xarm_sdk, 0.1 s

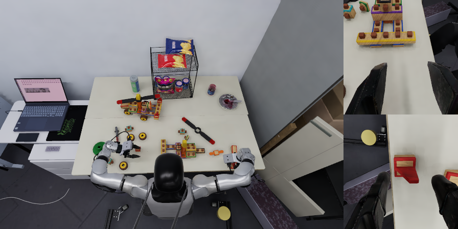R 186 -396 64, 1 1 -100, 100 2 1, 44. L 226 180 136, 1 -86 -51, -100 -1 -1, 45. Camera -157 8 1169, 53 -2 -85, -1 -100 2
right.set_servo_cartesian([186.0, -395.6, 63.8, 179.2, -0.5, 91.4])
right.set_gripper_position(453)
left.set_servo_cartesian([226.4, 180.0, 136.1, -179.0, -59.5, -90.4])
left.set_gripper_position(460)

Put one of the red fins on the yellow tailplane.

right.set_servo_cartesian([180.0, -401.3, 62.4, 180.0, 0.2, 90.4])
right.set_gripper_position(464)
left.set_servo_cartesian([226.5, 180.0, 136.4, -178.9, -59.5, -90.5])
left.set_gripper_position(462)
